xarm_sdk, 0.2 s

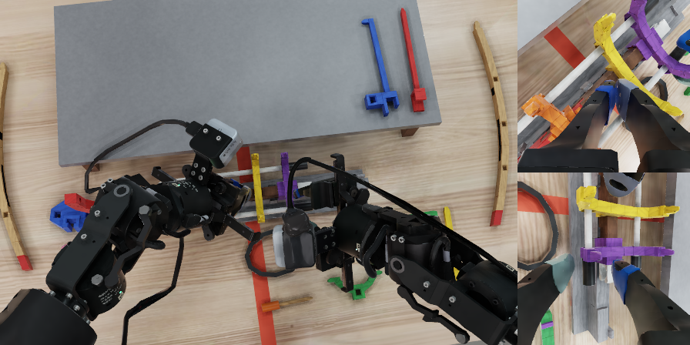R 279 -57 72, 44 48 -76, 86 0 51, 35. L 308 11 69, 21 -60 -77, -65 -68 35, 0. Camera 130 14 824, 26 -3 -97, -12 -99 0
right.set_servo_cartesian([278.7, -56.6, 72.0, 146.2, -24.4, 105.5])
right.set_gripper_position(296)
left.set_servo_cartesian([307.5, 11.4, 69.0, 155.6, -32.3, -30.0])
left.set_gripper_position(0)

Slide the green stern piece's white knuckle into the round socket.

right.set_servo_cartesian([279.2, -64.7, 68.3, 147.0, -23.0, 104.6])
right.set_gripper_position(300)
left.set_servo_cartesian([307.6, 11.4, 68.9, 155.5, -32.3, -30.0])
